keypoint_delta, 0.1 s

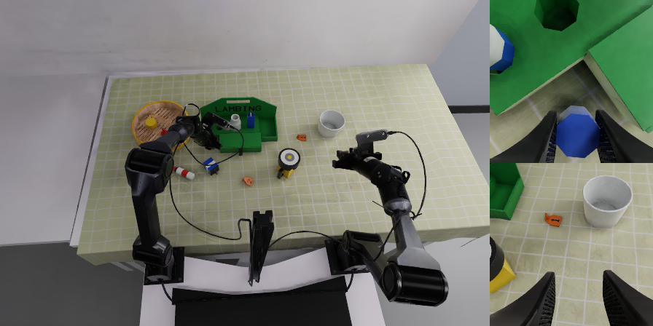R 317 801 480, -16 67 73, 98 1 21, 34. L -131 957 614, 19 94 29, 84 -1 -54, 27. Camera 991, 0 88 48, 100 0 0

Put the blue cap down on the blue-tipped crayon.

R500500500496500499505500501 L500431516477498522522498491
